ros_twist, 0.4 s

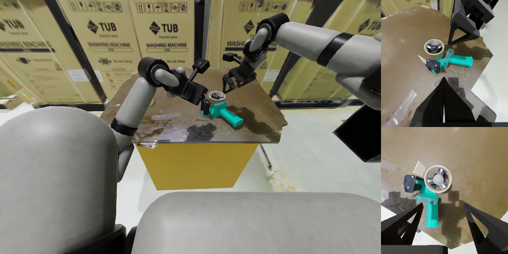R 605 -127 133, 31 21 -93, 59 -81 1, 89. L 515 10 140, 50 -58 -64, -73 -69 6, 0. Base. Camera 62 60 438, 70 0 -71, 0 -100 1

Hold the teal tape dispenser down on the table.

right_twist: {linear: {x: 0.000, y: 0.000, z: 0.000}, angular: {x: 0.00, y: 0.00, z: 0.00}}
right_gripper: {position: 0.089}
left_twist: {linear: {x: 0.000, y: 0.000, z: 0.000}, angular: {x: 0.00, y: 0.00, z: 0.00}}
left_gripper: {position: 0.000}
cmd_vel: {linear: {x: 0.050, y: 0.012}, angular: {z: 0.000}}
